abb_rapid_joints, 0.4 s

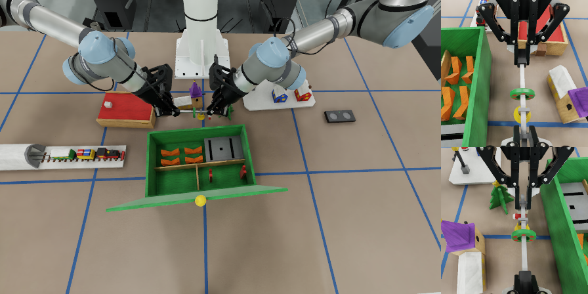R joints 31 -68 100 -51 118 -10, 379 -108 101, 0 47 -88, 100 -1 0, 17. L joints -29 -122 -92 -134 -118 6, 380 23 105, -1 -55 -84, -100 1 1, 16. Camera 804 7 707, -41 7 -91, 6 100 5
T_ROB_R: MoveAbsJ [31.1,-68.4,100.0,-51.5,118.3,-9.6], vmax, fine, tool0;
T_ROB_R: g_MoveTo 16.5;
T_ROB_L: MoveAbsJ [-28.6,-122.0,-92.0,-133.6,-117.7,6.2], vmax, fine, tool0;
T_ROB_L: g_MoveTo 15.8;

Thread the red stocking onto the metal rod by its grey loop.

T_ROB_R: g_MoveTo 0.1;
T_ROB_L: MoveAbsJ [-28.3,-122.6,-91.6,-133.4,-117.5,6.1], vmax, fine, tool0;
T_ROB_L: g_MoveTo 0.0;
